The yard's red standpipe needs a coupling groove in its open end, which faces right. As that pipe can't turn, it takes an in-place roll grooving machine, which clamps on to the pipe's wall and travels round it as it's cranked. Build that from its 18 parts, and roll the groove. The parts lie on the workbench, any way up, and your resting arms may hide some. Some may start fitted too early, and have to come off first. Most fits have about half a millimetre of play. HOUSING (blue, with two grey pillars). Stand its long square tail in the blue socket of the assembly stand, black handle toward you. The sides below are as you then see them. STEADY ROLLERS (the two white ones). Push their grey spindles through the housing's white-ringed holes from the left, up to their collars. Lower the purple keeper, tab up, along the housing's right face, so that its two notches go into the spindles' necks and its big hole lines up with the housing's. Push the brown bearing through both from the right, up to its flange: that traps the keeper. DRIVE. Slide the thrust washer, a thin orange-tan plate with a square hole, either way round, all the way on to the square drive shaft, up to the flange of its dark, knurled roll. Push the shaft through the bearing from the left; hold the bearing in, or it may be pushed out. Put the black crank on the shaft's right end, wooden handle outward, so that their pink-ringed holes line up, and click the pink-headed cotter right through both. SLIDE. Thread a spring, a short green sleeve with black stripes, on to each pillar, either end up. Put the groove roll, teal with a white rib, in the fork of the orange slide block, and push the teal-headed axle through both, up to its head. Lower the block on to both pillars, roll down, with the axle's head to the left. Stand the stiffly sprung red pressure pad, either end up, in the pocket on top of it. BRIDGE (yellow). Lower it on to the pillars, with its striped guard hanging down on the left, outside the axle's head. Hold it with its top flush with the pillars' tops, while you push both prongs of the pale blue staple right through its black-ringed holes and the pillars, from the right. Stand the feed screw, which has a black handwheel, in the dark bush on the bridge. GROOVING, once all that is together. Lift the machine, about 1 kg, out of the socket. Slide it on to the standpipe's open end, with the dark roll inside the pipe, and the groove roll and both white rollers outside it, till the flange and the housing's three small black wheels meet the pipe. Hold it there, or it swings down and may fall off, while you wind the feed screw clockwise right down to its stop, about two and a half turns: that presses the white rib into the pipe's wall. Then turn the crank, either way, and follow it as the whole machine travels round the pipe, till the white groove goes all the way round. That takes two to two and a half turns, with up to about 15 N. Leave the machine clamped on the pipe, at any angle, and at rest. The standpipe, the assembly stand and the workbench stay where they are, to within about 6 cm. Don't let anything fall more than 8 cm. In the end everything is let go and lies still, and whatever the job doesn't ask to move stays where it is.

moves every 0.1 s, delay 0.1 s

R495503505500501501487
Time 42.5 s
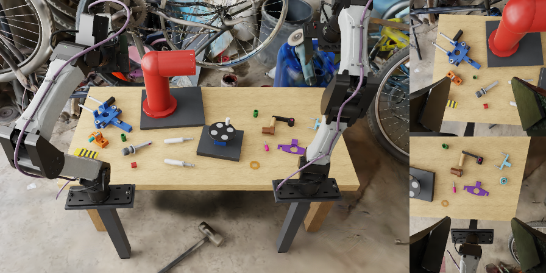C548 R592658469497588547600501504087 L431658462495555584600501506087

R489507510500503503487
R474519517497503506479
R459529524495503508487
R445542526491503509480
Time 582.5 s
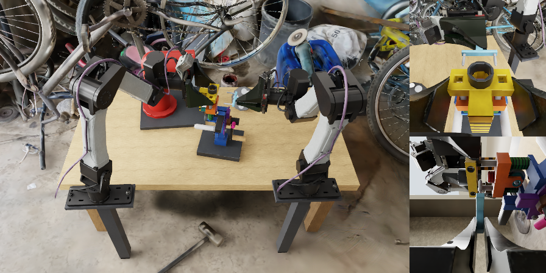C548 R529688456401502516502600501010 L511686459598497481481500402078

hold
L500498501
L500497501
L500496501
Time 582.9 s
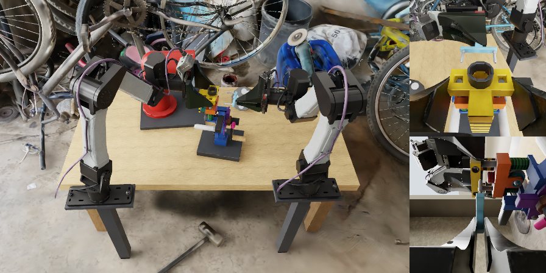C548 R529688456401502516502600501010 L511686459598497481481499402078

L500496501
L500497501
L500496501
L500496501
L500497501
R497500501 L500498501
R495500502 L500499501502500499490
R492499502 L500501501
R491498504 L500503501
R491497506501501499491 L500503501
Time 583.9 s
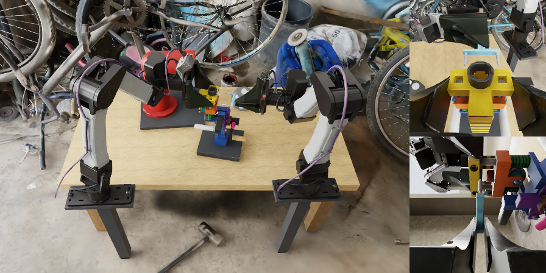C548 R527688455401502514502600500010 L511686459598497481481499402078

R490496508 L500502501
R491496509 L500502501
R491494510504502500491 L500502501
R494494510504502501491
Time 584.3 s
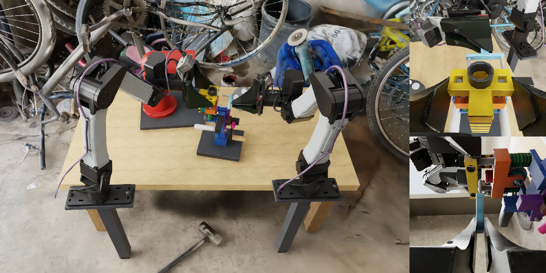C548 R525689455401503513503600497010 L511687460598497481481500402078

R496494510504502501491
R498493510505502501491
R498490509506501501491
R498490508506501501491
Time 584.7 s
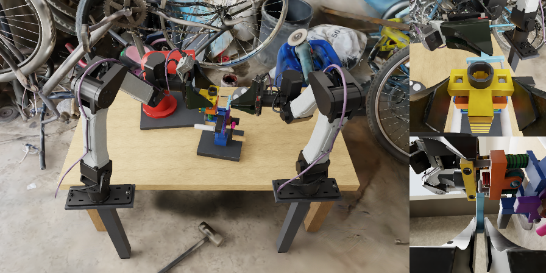C548 R524690455401504513503600496010 L511687460598497480480501402078

R498490508506501501491
R499493506505501501491
R499496504504501501491
R500497502503501500491
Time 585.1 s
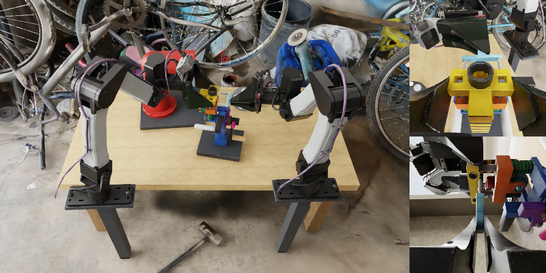C548 R524688457401503514503600499010 L511687460598497480480502402078

R500498502
R500498501
hold
hold
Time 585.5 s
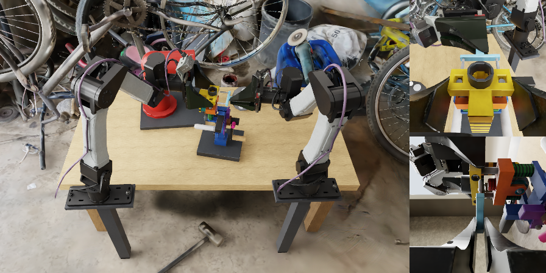C548 R524688457401503515503600501010 L511687460598497480480501402078

hold
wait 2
L500501500500499499490
L500504500499499500490
L500505500498500502490
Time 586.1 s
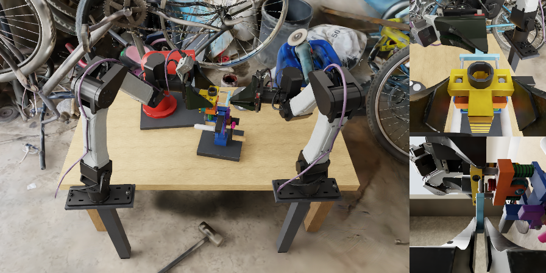C548 R524688457401503515503600501010 L511688459598497480480502402078

L500503500
L500499500499500501490
L501496501
L501494501499500499490
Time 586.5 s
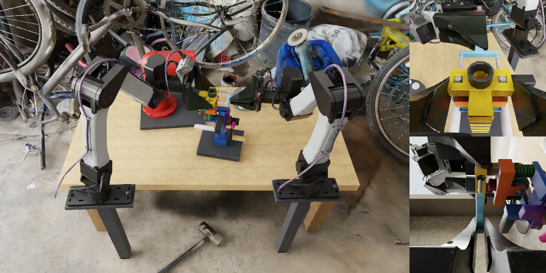C548 R524688457401503515503600501010 L511688459598497480480501402078

L500495501
L500496501
L500498501
L501500500
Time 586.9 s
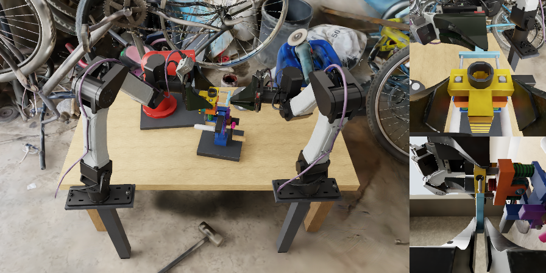C548 R524688457401503515503600501010 L511688459598497480480501402078

hold
L501498500
L500497500
L500497500
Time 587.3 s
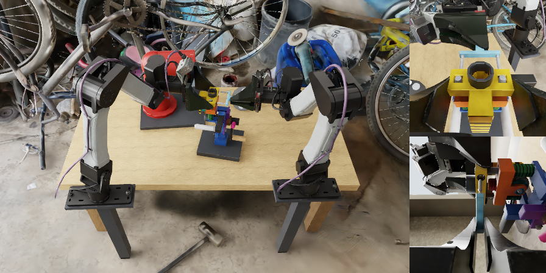C548 R524688457401503515503600501010 L511688459598497480480501402078

L500497500
L500497500
L500497500
L500497500
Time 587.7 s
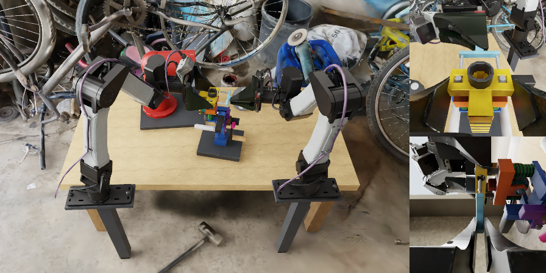C548 R524688457401503515503600501010 L511688459598496480480500402078

L500498500
L500498500
L500498500
L500498500
L500498500
L500498500
L500498500
hold
R498499501
R495499502
R493499502
R492500503500501501491
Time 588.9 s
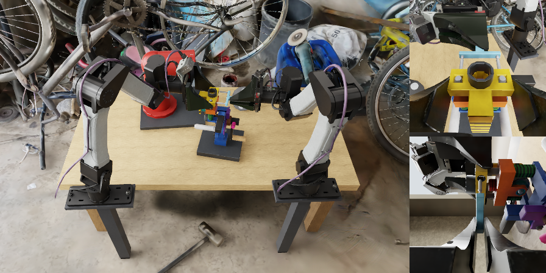C548 R523687457401502514503600502010 L511688459598496480480500402078

R492501504
R491501503
R490501503
R488502503499500501491
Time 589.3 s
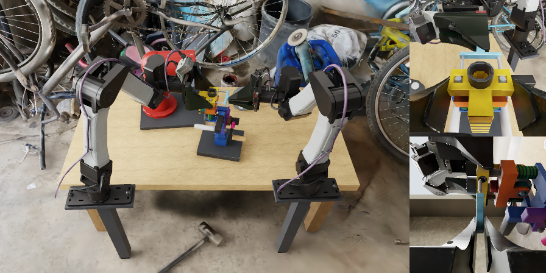C548 R522687457401502515503600502009 L511688460598496481481500402078

R488502503
R489502503
R489501503
R489501503
R489502503
R489501503
R489502503
R489501503
R489501503
R489501503
R489502503
R489502503
R489501503
R492501502
R495501501499499500492
R497502501
R498502501
R498502501499500501492
R498502501
R498502501
R498503501
R498503501
R498503501
R498503501
R498503501
R498503501
R498503501
R498503501
R498503501
R498503501
R498503501
R498503501
R498503501
R498503501
R499503500
R501503500
R501503500
R502503500
R502503500
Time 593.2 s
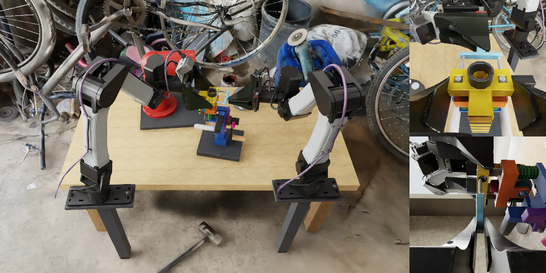C548 R522687457401502514502600502010 L511688460598496481481500402078

R501504500
R500504501
R499504501
R497505502
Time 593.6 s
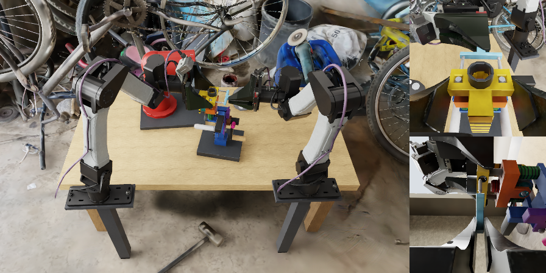C548 R522687457401502514502600503010 L511688460598496481481500402078

R496505502
R495505502
R494505502
R494505502
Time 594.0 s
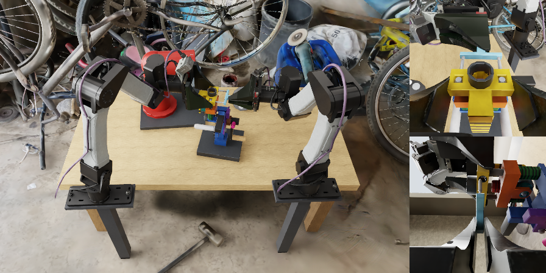C548 R522687457401501514502600503010 L511688460598496481481500402078

R494505502
R494505502
R494505502
R494505502
R494505502
R494505502
R494505502
R494505502
R494505502
R494505502
R494505502
R494505502
R497505501
R500505499498500499491
R502505499
R504505499
R504505499
R504505499
R503505499
R503505499
R502505499
R502505499
R502504499 L499501502
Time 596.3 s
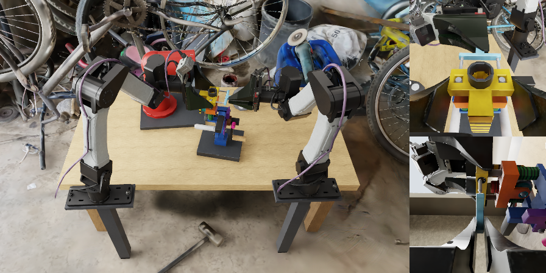C548 R522687457401502514502600502010 L511688459598496480480500402078

R501503499 L499501503
R501503499 L499501503
R501502499 L499501502
R500502499 L499501502
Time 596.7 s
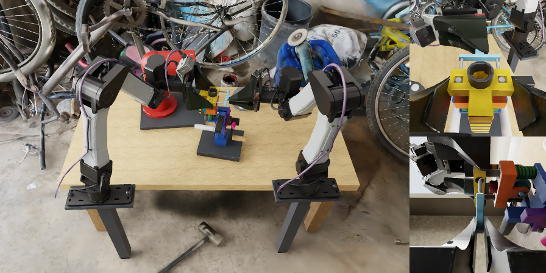C548 R523688457401502514502600502010 L511687459598496480480500402078

L499501502
L499501502
L499501502
hold
L500502501
L500502500
L500504500
L500505500499500502490
L500503500
L500501500500499501490
L499499500
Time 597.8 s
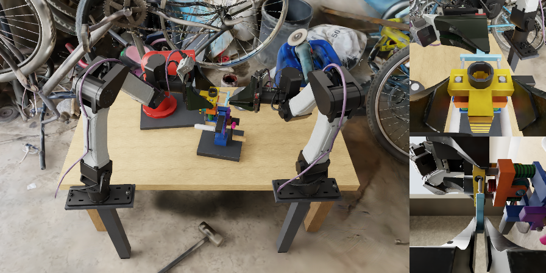C548 R523688457401502514503600501010 L511688459598497480480500402078

R499499501 L499497500501500499490
L499498499
R498499501 L499499499
R498499502500501501491 L500499499500500500490
R497499502
R496499502
R495498501
